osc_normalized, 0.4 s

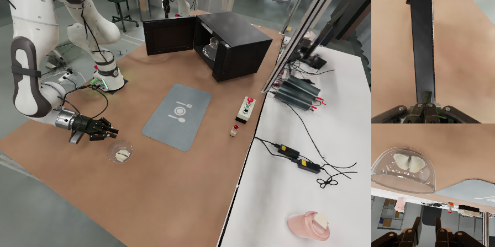R 377 -879 120, 85 36 -40, -45 88 -17, 25. L 112 23 300, 1 0 -100, -72 69 0, 0. Camera 830 -1097 772, -23 55 -80, 88 47 6

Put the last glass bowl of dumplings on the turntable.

[0.117, 0.055, -0.202, 0.003, 0.000, -0.004, 0.28, 0.000, 0.000, 0.000, 0.000, 0.000, 0.000, 0.99]
